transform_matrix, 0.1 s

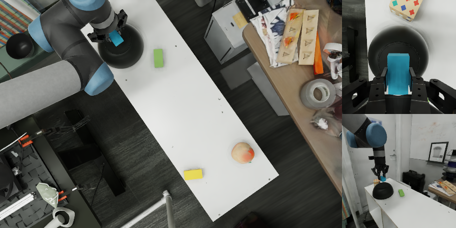R 594 216 138, 1 0 -100, 99 11 1, 29. Camera 607 -137 1026, 2 4 -100, 86 -50 0
matrix: -0.108 0.994 0.007 0.594 0.994 0.108 0.002 0.216 0.001 0.007 -1.000 0.138; gripper: 0.029

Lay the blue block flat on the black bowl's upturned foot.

matrix: -0.111 0.994 0.005 0.594 0.994 0.111 0.002 0.217 0.001 0.005 -1.000 0.136; gripper: 0.000
